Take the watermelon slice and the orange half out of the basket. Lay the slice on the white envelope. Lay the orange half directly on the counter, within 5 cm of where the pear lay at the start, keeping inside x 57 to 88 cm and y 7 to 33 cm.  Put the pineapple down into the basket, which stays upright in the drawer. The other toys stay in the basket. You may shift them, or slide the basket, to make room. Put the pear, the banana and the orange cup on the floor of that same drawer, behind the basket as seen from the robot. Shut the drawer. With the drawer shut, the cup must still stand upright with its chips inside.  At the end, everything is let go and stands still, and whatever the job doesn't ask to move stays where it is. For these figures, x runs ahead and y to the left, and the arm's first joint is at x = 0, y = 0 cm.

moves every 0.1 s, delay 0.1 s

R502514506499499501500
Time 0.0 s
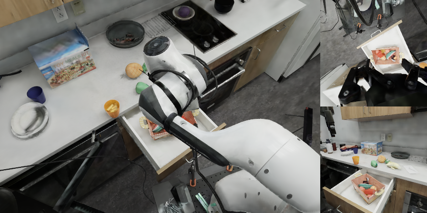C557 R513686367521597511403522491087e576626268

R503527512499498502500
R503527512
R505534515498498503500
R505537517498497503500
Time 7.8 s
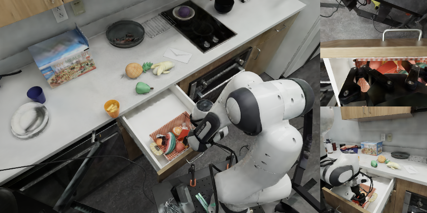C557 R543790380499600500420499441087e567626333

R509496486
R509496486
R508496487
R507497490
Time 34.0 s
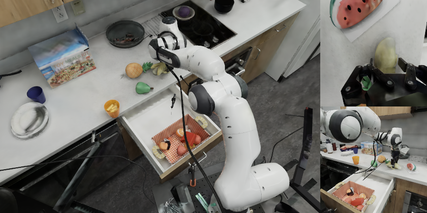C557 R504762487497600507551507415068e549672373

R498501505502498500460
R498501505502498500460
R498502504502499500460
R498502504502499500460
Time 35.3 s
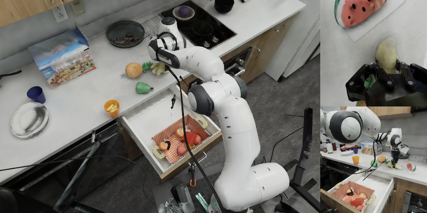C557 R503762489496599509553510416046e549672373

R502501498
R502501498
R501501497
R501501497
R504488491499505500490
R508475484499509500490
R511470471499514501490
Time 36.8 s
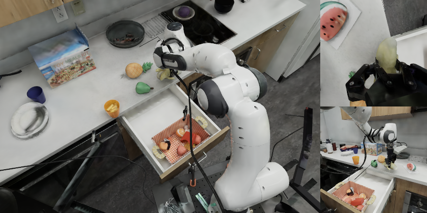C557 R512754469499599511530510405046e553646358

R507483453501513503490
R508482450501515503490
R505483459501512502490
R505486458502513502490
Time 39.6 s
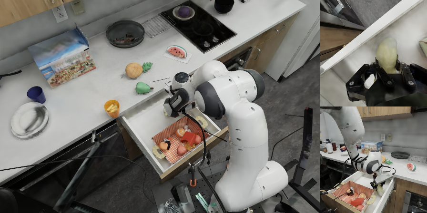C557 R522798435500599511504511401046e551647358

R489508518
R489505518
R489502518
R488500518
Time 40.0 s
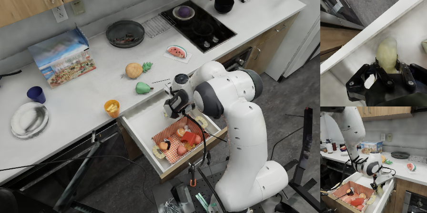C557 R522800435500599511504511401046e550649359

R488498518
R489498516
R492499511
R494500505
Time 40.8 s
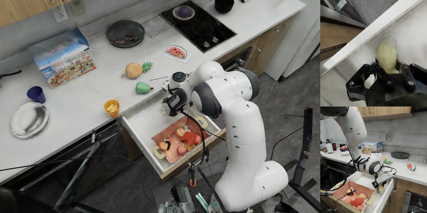C557 R519800440499599513502513401046e549652361

R502499498
R501498498
R500498498
R500498498
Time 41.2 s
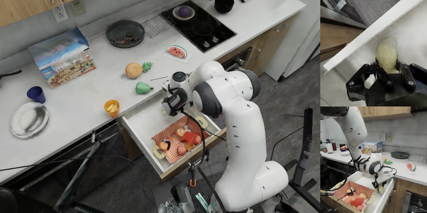C557 R519800440499599513502513401046e550652361

R500498498
R501498498
R501498499
R501498499
R501498499
R501498498
R501499498
R501499498
R501500498
R501500498
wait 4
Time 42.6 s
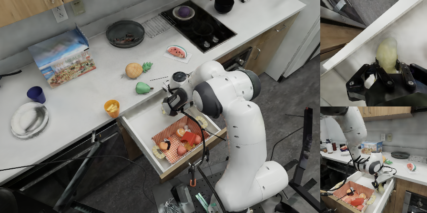C557 R519800439499599513502513401046e550651361

hold
R500500501500500500518
R500500501500500500518
R500500501500500500518
R500500501500500500511
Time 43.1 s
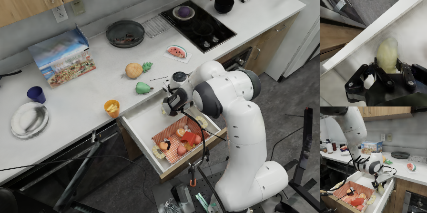C557 R519800439499599513502513401056e550651361

hold
hold
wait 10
R500486500
R500472500
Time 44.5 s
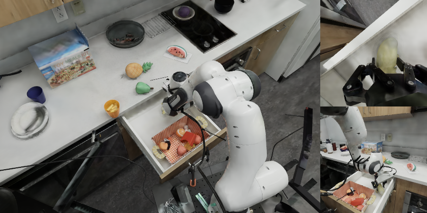C557 R519800440499599513502513401063e550650360

R501455499
R501442497
R500432493498504501500
R498428489496507502500
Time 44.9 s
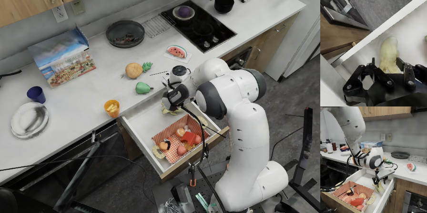C557 R520788442500599513502513401063e552645356

R487428484495510502470
R478430481494512502470
R461441477494514502474
R448451477494516503484
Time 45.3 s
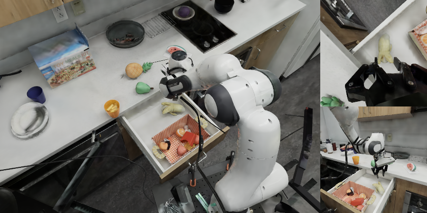C557 R517767439500600508494508401045e555635345

R443466479495514502493
R445477483496513502500
R449485487496512501500
R464492493497510501500
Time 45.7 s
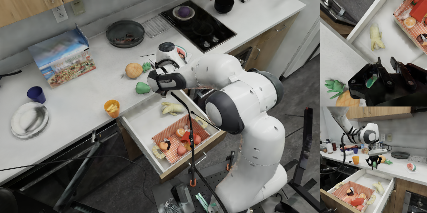C557 R501754432499600504483504401033e553631339

R465492494497509501500
R462492494497510502500
R455491492497511502500
R462494495497509501500
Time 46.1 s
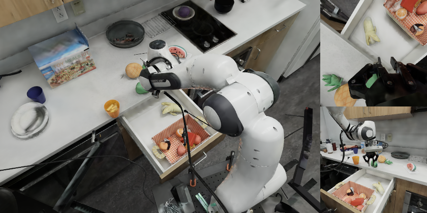C557 R492750429499600501476501403033e551632338

R459494495497509501500
R457494495497509501500
R452493494496510501500
R461496496497509501500
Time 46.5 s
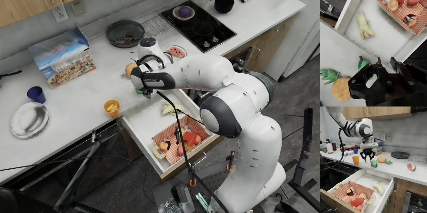C557 R482746425498600499471499404033e549632338

R459495496497509501500
R457495495496510501500
R451492493496511501500
R460496496497509501500
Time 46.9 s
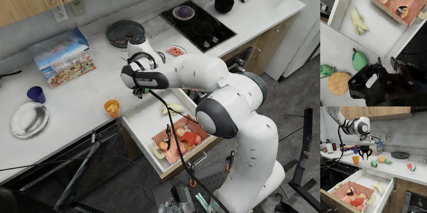C557 R472742422498600497465496407033e545634338

R458495495497509501500
R456495495496509501500
R454494494496510501500e483518515
R460496496497509501500
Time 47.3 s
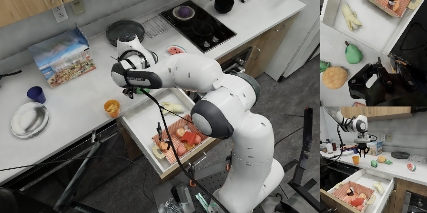C557 R462738419497600495459494409033e542636339

R463498497497508501500
R469500500497508501500
R471500501498507500500
R473501500498507500500
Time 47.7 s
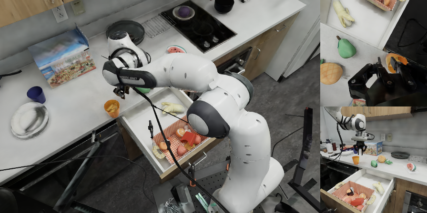C557 R453735417495600492455491411033e539638341

R475502500498506500500
R478503500498506500500
R480503500498505500500
R481504500498505500500
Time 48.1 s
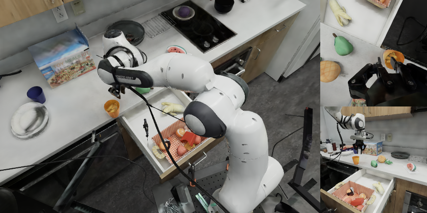C557 R448733416495600492452490413033e537640341

R481504500498505501500
R481504500498505501500
R484505500498505501500
R487506501499504500500
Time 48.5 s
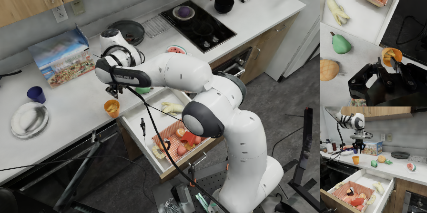C557 R446732415495599491451490413033e536641342

R489506501499504500500
R490507501499504500500
R490507501499504500500
R491507501499504500500
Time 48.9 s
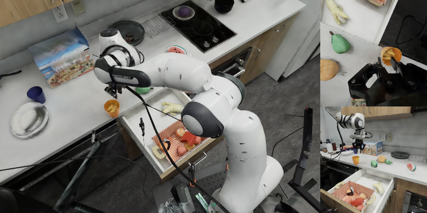C557 R445732415495599491450489414033e536641342

R492506501
R494505501
R496502501
hold
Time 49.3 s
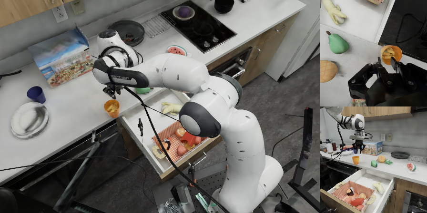C557 R443734415494599490448489415033e534643343

hold
R501498499
R501499499
R502499499
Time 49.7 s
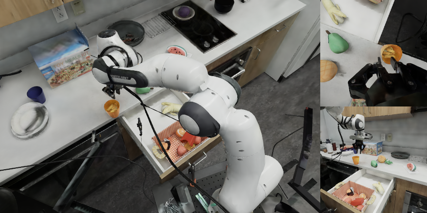C557 R442734416494599490447489416033e534644344

R502500499
R502500499
R502500499
R502500499
R502500499
R502500499
R502500499
R502500499
R502500499
R502500499
R502500499
R500510500
R499520501
R498519502
R496522504
R494523505
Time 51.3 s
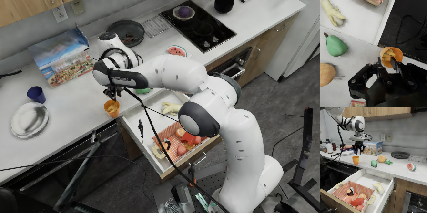C557 R443737414496599489447488416033e534644344

R493519506
R493519506
R492518506
R492518506
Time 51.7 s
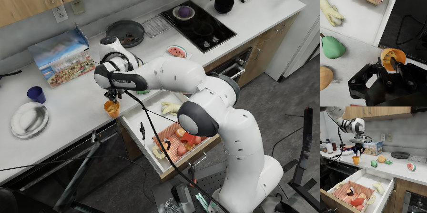C557 R444742414496599488447488416033e533645345

R492514506
R492514506
R492513506
R492514506
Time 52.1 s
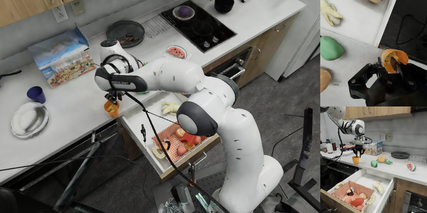C557 R443745414496599488447488416033e533645345

R492515506
R492514505
R492511506
R492508506
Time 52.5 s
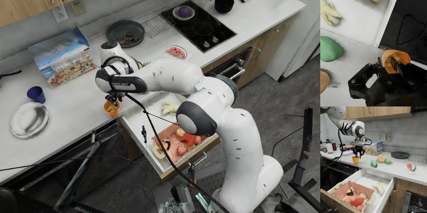C557 R443748414496599488447488416033e533646345

R492506506502499502466
R492505506502499502466
R492505506502499502470
R494505505502499501479
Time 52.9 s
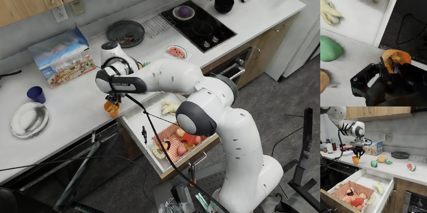C557 R443748414495599489447488416015e532646346

R495504503501499501489
R497503503
R498503503
R498503503
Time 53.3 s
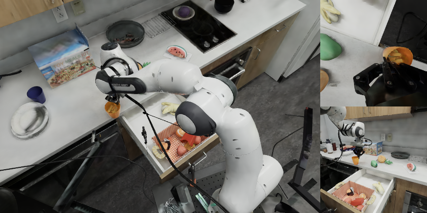C557 R442749414494599490447488416004e532647346

R498503502
R498503502
R499503502
R499503502
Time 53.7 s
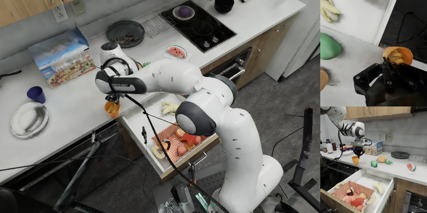C557 R442748415494599490448488416004e532646346

R499503502
R499503502
R499503502
R499503502
R499503502
R499503502
R499503502
R499503502
R504491499
R510479497
R524476495
R539473493
R550473491
R558480489
R561486487
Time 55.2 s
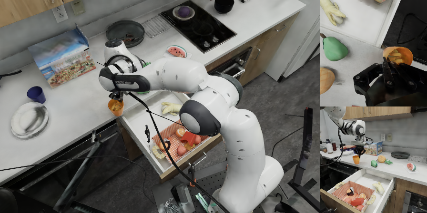C557 R448745416494599490448489415004e536643344

R561492485
R559502485
R557509484
R551511485
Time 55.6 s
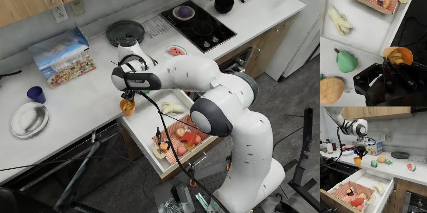C557 R463746415494599490448489415004e543637341

R542519486
R535525487
R526521488
R518525489
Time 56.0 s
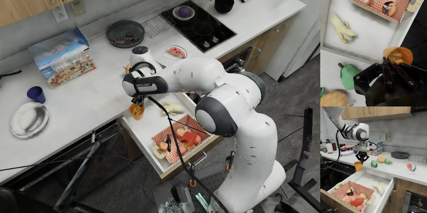C557 R473755414495599490448489415004e546635340

R512529492
R508526494
R507531496
R506535497
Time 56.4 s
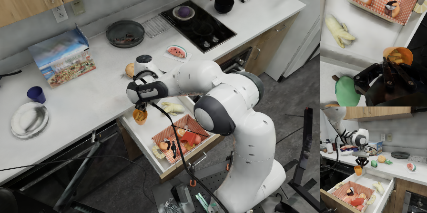C557 R476765412494599490448489415004e545636342

R505529498
R505530498
R505527499
R505525499
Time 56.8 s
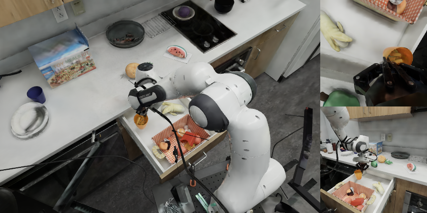C557 R476776412494599490448488415004e542640346

R504517500
R504513500
R504509501
R503507501
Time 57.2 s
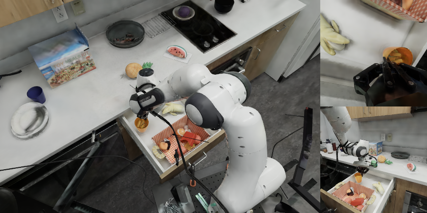C557 R476784411494599490448488415004e540644349

R503505501
R503504502
R503504502
R503503502
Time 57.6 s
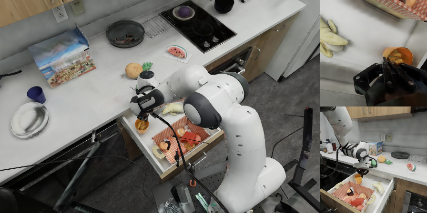C557 R476788411493599490448488415004e540646351

R502504503
R502502503
R502502503
R502502503
R502502502
R502502502
R502502502
R502502502
R502502502
R502502502
R502502502500500499522
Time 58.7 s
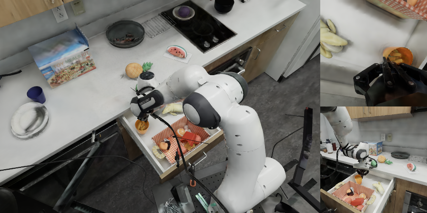C557 R476789411493599490448488415004e539646351

R502502502500500499522
R502501502500500499520
R501498502501500500511
R499495501
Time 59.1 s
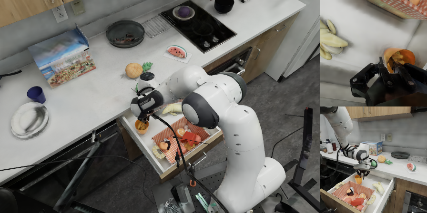C557 R477791411494599490448488416025e539647352

R499493500
R500494499
R501495499
R503495498
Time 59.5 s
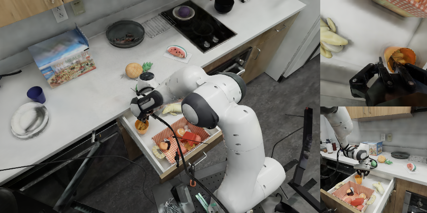C557 R476790412494599490448488415026e538647352

R503496498
R503497497
R504498497
R504499496
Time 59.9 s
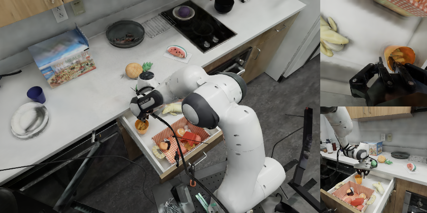C557 R476789412493599491448489415026e539647351

R504500496
R503500497
R502500498
hold
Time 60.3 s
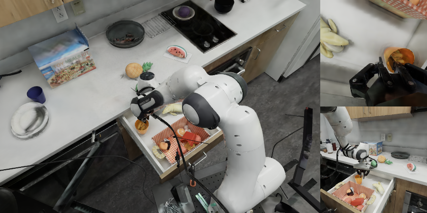C557 R477789412494599491448489415026e539646351

hold
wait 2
R500487500
R500475500
R500456501500498499500
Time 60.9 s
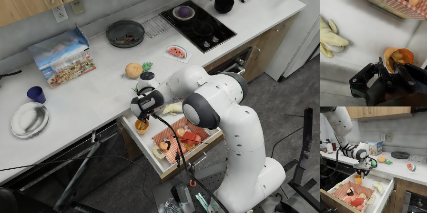C557 R477788412494599491448489415026e539645350

R500442502501496499500
R499433508502495498540
R497431513503493498540
R494435523503493499540
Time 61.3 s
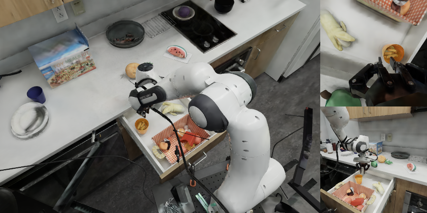C557 R477772413496600492451491413034e543639345

R491440533503492499540
R489448543502492499540
R488455552502491499531
R486460557502491499522
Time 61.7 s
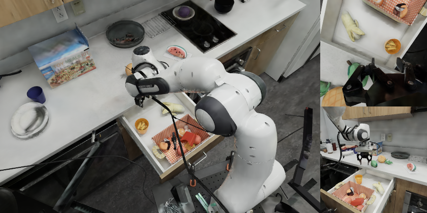C557 R476752421498600496456496410069e546635340

R483463560502492499513
R482480552501493499505
R482495542500494500500
R484507532499495500500
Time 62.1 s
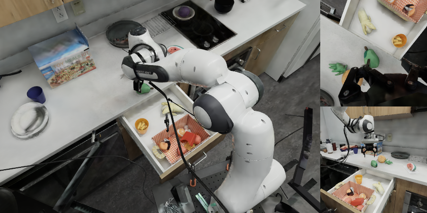C557 R475739435500600500462500408087e545637343

R486512526499496500500
R488511522499496500500
R489509520500497501500
R489507519500497501500
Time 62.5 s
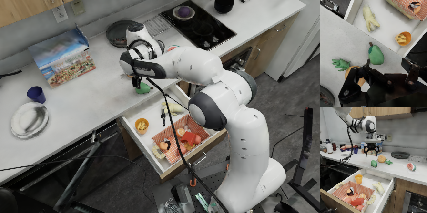C557 R474740440501600500464500407087e543641347

R490506519500497501500
R490506516499497501500
R491506513499497501500
R492507510
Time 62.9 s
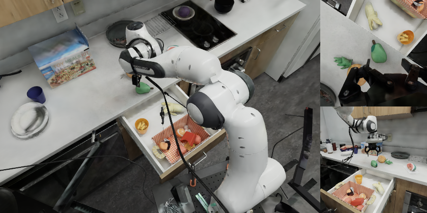C557 R473739443501600501465501406087e542643349

R492507508
R493507507
R493507507
R493506507
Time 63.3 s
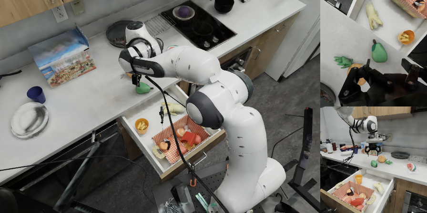C557 R472740444501600501466501406087e541644350

R494504505
R495502503
R497499501
R498498499
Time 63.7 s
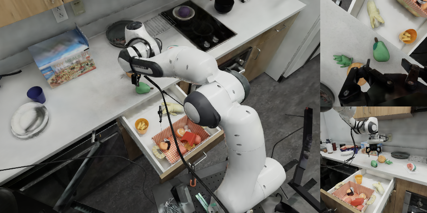C557 R471742446501600500467500406087e540646352

R499498497
R499499497
R500499497
R501499497
